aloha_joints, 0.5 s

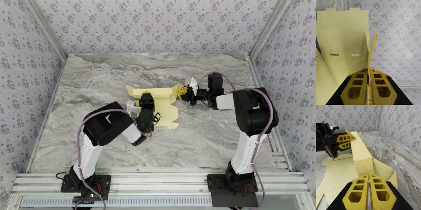R joints 8 114 53 28 -60 -32, 406 -102 85, 29 91 -29, 96 -29 4, 0. L joints -50 125 43 82 -52 -90, 391 55 103, 100 4 0, 0 0 100, 1. Camera -112 -3 855, 50 1 -86, 0 -100 -1
[-0.878, 2.183, 0.755, 1.432, -0.900, -1.565, 0.01, 0.136, 1.982, 0.917, 0.480, -1.045, -0.566, 0.00]

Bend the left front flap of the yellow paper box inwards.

[-0.877, 2.180, 0.746, 1.437, -0.874, -1.565, 0.00, 0.190, 2.012, 0.908, 0.519, -0.990, -0.512, 0.00]
